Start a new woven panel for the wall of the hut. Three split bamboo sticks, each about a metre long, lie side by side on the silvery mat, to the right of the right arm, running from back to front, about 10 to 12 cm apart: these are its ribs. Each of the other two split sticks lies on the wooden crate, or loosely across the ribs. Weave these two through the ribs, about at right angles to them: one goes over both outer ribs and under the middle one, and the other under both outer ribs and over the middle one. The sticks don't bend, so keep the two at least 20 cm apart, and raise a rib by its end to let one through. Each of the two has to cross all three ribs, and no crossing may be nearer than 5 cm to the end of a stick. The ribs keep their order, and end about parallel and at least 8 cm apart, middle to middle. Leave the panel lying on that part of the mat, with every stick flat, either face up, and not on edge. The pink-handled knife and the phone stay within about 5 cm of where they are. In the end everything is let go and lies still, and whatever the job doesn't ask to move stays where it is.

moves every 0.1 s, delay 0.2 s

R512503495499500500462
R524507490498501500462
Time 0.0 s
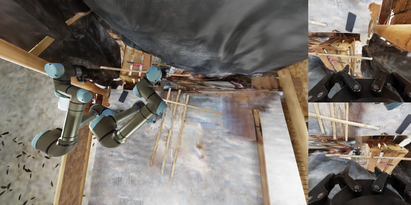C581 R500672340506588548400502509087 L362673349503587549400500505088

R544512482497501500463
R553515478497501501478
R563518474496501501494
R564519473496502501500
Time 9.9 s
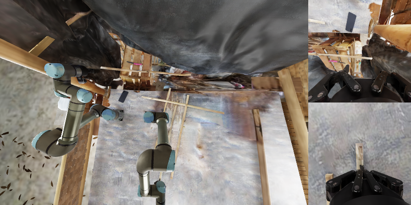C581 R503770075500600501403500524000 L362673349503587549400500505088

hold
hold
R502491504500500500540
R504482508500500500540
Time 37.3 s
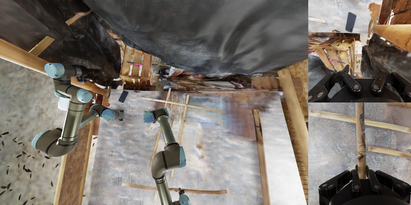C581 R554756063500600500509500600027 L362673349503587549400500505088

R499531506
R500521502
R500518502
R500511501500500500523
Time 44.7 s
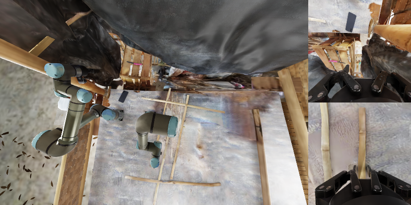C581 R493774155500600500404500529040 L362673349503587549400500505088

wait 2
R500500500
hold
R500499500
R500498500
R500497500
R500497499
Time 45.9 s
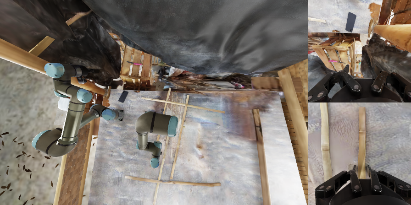C581 R493774155500600500404500529040 L362673349503587549400500505088

hold
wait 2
R500500500500500500460
R500500500500500500460
R500500500500500500460
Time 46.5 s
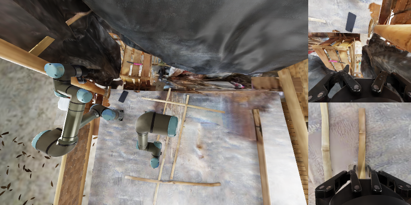C581 R493774155500600500404500529040 L362673349503587549400500505088

R500500500500500500475
R500500500500500500475
R500500500500500500475
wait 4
R500488500
R500476500
R497472489
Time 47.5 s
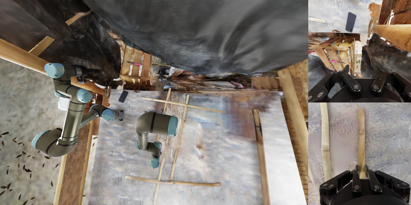C581 R493774155500600500404500529025 L362673349503587549400500505088

R494478479
R490488467
R488496463
R487501460
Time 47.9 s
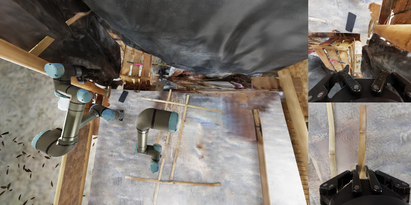C581 R492766151500600500404500529025 L362673349503587549400500505088

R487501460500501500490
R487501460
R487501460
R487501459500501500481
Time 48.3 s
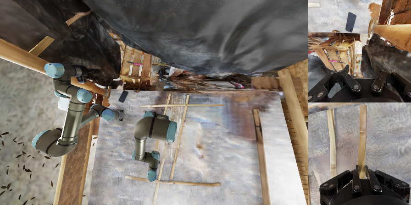C581 R487764135500600500404500530022 L362673349503587549400500505088

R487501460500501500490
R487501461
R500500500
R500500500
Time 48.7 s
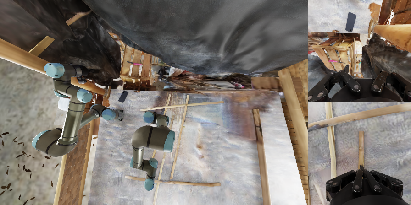C581 R482764120500600499405500531000 L362673349503587549400500505088

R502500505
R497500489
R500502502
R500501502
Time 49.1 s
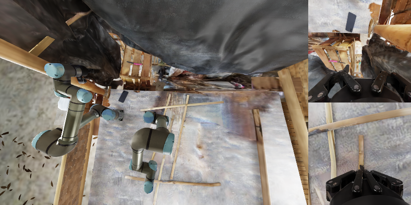C581 R481764118500600499405500531000 L362673349503587549400500505088

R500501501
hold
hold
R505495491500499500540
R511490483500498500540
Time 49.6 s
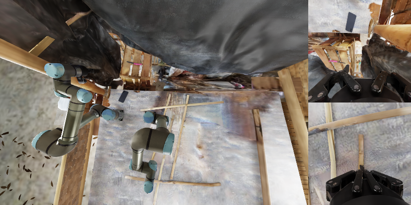C581 R481764118500600499405500531000 L362673349503587549400500505088

R517484472500497500540
R518482470501497500533
R515485473501498500521
R511489480500498500508
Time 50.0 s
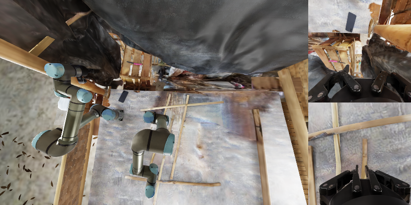C581 R485760112500600500404500528032 L362673349503587549400500505088

R506495490
R503498496
hold
hold
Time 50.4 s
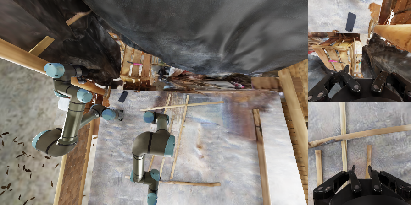C581 R488756105500600500404500526046 L362673349503587549400500505088

R506500512
R512499525
R521497544
R526495553
R530495563
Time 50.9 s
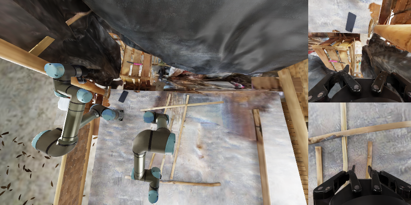C581 R491757111500600500403500526046 L362673349503587549400500505088

R531495565
R532495567
R532495567
R531495566
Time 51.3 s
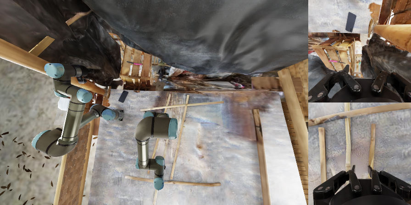C581 R502755134500600500403500526046 L362673349503587549400500505088

R531496567500501500500
R529496561
R526496554
R518497538
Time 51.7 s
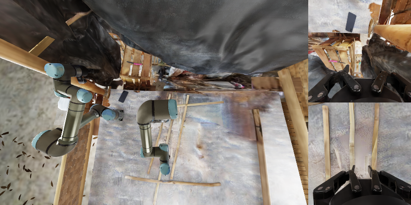C581 R513754158500600500404500527046 L362673349503587549400500505088

R513498529
R506499514
R503500506
hold
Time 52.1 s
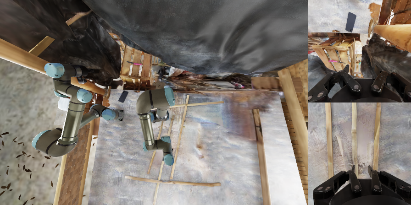C581 R520753172500600500404500527046 L362673349503587549400500505088

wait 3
R491503504
R483506507
R470509511
R465511513
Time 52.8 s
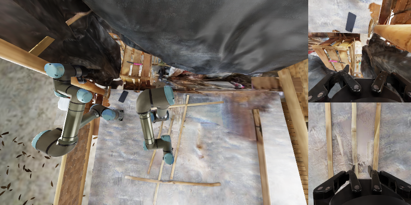C581 R519753173500600500404500527046 L362673349503587549400500505088

R463512514
R466511513500501500500
R474508509
R480506507
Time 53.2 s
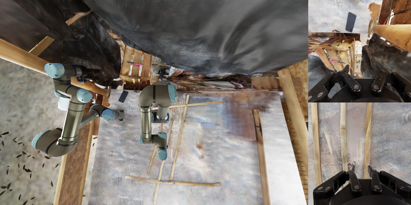C581 R506757178500600500404500527046 L362673349503587549400500505088

R491503504
R496501502
hold
hold
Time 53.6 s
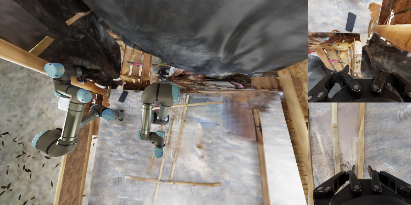C581 R500759180500600500404500528046 L362673349503587549400500505088

R500511500
R500523500
R500531500
R500530500
R500523500
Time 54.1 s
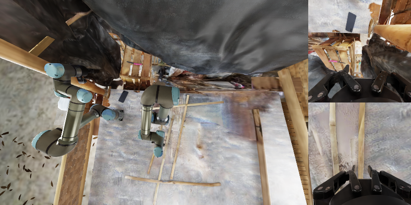C581 R500764180500600500404500528046 L362673349503587549400500505088

R500517501
R500511501
R500511501
R500507500
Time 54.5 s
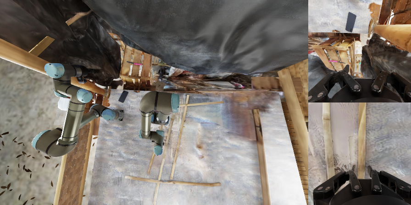C581 R500772180500600500404500528046 L362673349503587549400500505088

R500503500
R500500500500500500460
R500500500500500500460
R500500500500500500460
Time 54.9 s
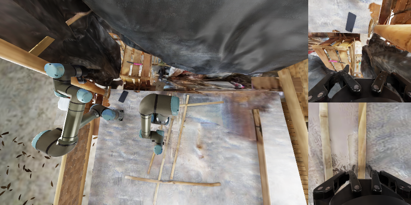C581 R500774180500600500404500528046 L362673349503587549400500505088

R500500500500500500470
R500500500500500500475
R500500500500500500475
R500500500500500500475
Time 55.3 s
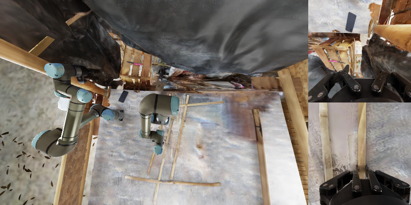C581 R500774180500600500404500528025 L362673349503587549400500505088

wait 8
R500490499498500501490
R500480498496500501490
R496480485496499501490
R492489473
R489497464
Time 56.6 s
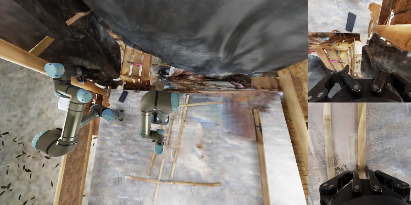C581 R500770180499600497404500528025 L362673349503587549400500505088

R489499464
R489500464500499500490
R489500464
R489499464
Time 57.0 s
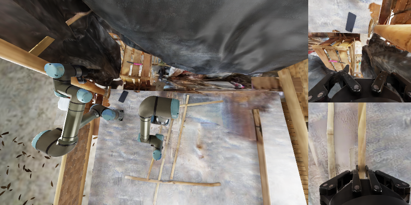C581 R496769168499600497404500527025 L362673349503587549400500505088

R489500464499499500490
R491500470
R493500477
R497499488
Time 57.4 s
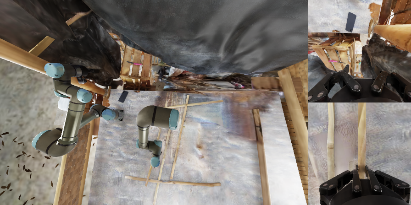C581 R493769155499600496403500526025 L362673349503587549400500505088

R499500495
R500500499
hold
R500505499501500500490
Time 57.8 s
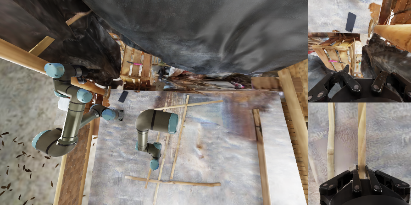C581 R491769151499600496403500525025 L362673349503587549400500505088

R500511499503499499490
R500509499502500499521
R499504499501500500521
R499500500500500500521
R499500500500500500515
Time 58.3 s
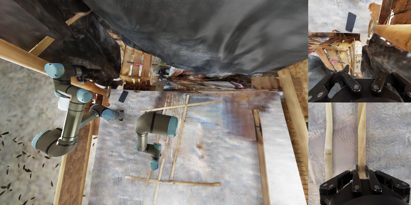C581 R491771151500600498403500525028 L362673349503587549400500505088

hold
hold
hold
hold
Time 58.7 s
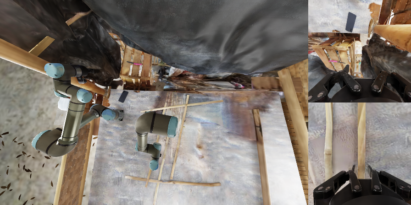C581 R491771151500600498403500525046 L362673349503587549400500505088

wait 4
R500488500
R500476500
R506462491
R512458483
R526470465
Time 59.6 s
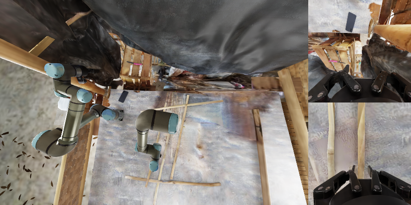C581 R491766151500600498403500525046 L362673349503587549400500505088

R535486454
R542500446
R541502446501500500500
R541503446
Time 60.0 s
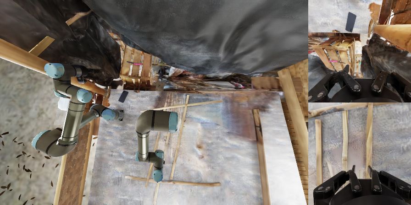C581 R501757138500600498403500525046 L362673349503587549400500505088

R541503446
R542502446
R541503446
R541503446501500500500
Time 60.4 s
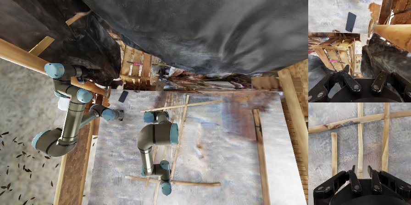C581 R516757118500600499403500525046 L362673349503587549400500505088

R540504447
R536503453
R532503460
R523502471
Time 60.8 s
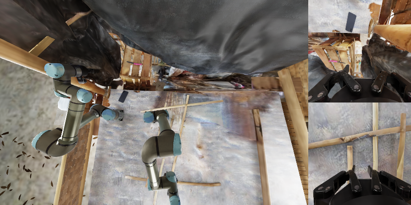C581 R530758098500600499403500525046 L362673349503587549400500505088

R518502478
R509502490
R504502496
hold
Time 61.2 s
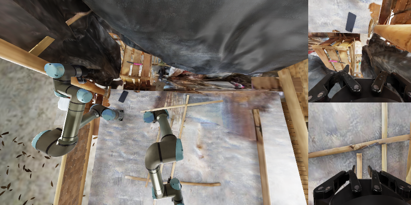C581 R538758088500600499403500525046 L362673349503587549400500505088

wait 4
R500513497
R500525493
R499534490
R498534490501500500500
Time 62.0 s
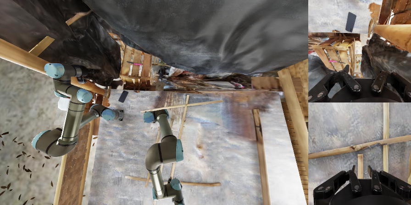C581 R539761086500600499403500525046 L362673349503587549400500505088

R498526493
R499518495
R500512498
R500513499
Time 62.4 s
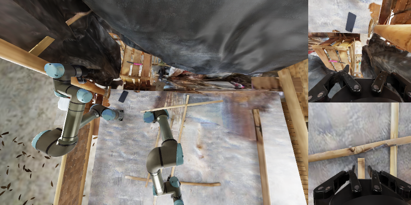C581 R538772084500600500403500525046 L362673349503587549400500505088

R500508500
R500503500
R500500501500500500460
R500500500500500500460
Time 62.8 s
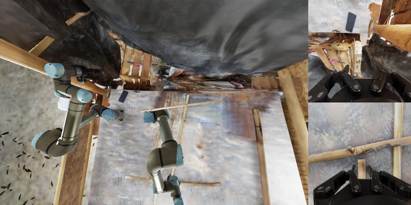C581 R538775083500600500403500525046 L362673349503587549400500505088

R500499500500500500460
R500499499500500500470
R500499499500500500473
R500499499500500500473
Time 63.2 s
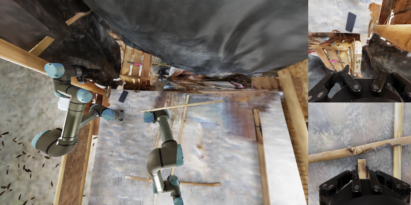C581 R538776084500600500403500525027 L362673349503587549400500505088

R500500500500500500473
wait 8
R499489499499500500490
R499477497497500501490
R495478483
R491488468
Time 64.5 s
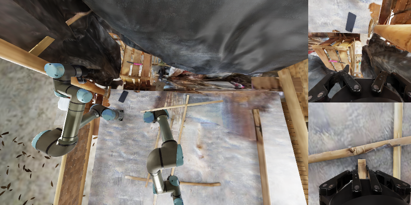C581 R538774083500600500403500525027 L362673349503587549400500505088

R488497458
R486499458
R487500459
R487501459
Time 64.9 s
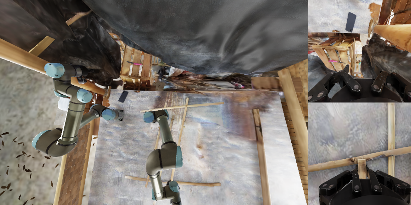C581 R536769074499600498403500525027 L362673349503587549400500505088

R489501466
R491501473
R495500486
R498500493
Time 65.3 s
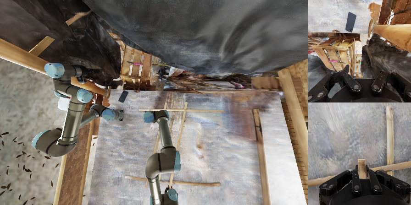C581 R531769059499600498403500525027 L362673349503587549400500505088

hold
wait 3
R500506500501500500490
R500512500
R500510500501500499523
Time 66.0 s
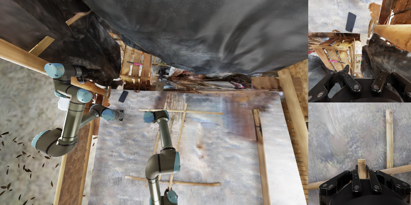C581 R530770056499600498403500525027 L362673349503587549400500505088

R500504500501500499523
R499501501501500500523
R500501500500500500517
hold
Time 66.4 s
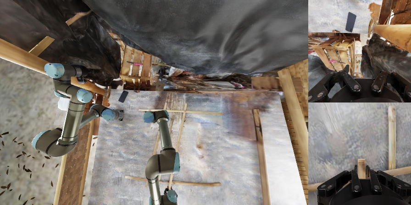C581 R530772056500600499403500525040 L362673349503587549400500505088

hold
hold
hold
hold
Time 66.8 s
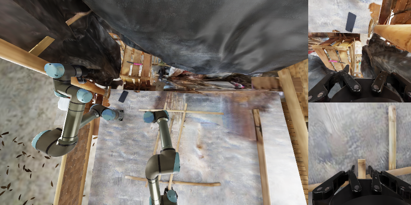C581 R530773056500600499403500525050 L362673349503587549400500505088

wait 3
R500485500
R500472500
R502457510500495500500
R504452520500490500500
R508461544500476500500
R512474559500467500500
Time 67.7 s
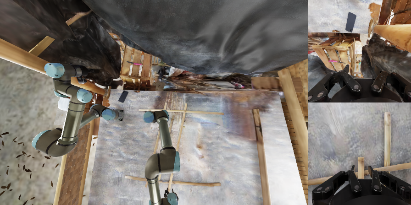C581 R530763058500600499402500522050 L362673349503587549400500505088

R514484570500460500500
R515484570500461500500
R514485572500460500500
R515485572500461500500
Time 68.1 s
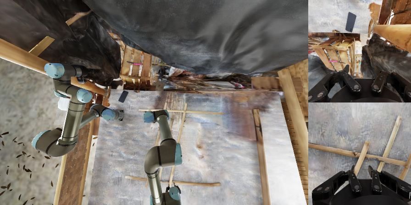C581 R534753080500600500402500481050 L362673349503587549400500505088

R514484571500461500500
R514484572500461500500
R514485572500460499500
R514485572500460499500
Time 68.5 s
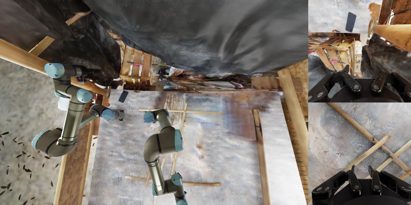C581 R539748106500600500423500436050 L362673349503587549400500505088

R515485571500460499500
R514485572500461500500
R514486572500461500500
R514486573500461500500
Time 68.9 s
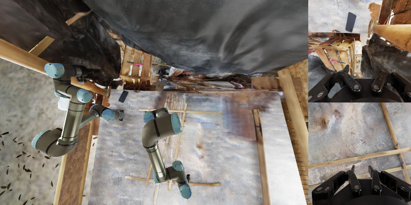C581 R544743132501600500464501407050 L362673349503587549400500505088

R514486572500460500500
R514485573500460500500
R513486572499460500500
R514486573499461500500
